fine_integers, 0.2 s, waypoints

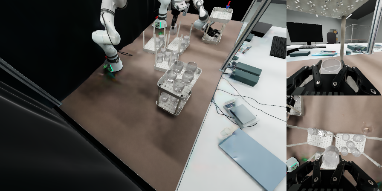R 418 -47 331, -7 13 -99, 19 -97 -14, 59. L 796 476 83, 96 -27 -10, -27 -96 0, 74. Camera 854 -1148 861, -37 44 -82, 83 56 -7
41770,-4668,33087,-29856,-2967,800,5947,79638,47634,8288,21835,-3004,19694,7398

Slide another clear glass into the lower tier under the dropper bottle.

40363,2816,38087,-24465,-5172,3264,1946,74918,49285,9288,21857,-2903,19714,8144
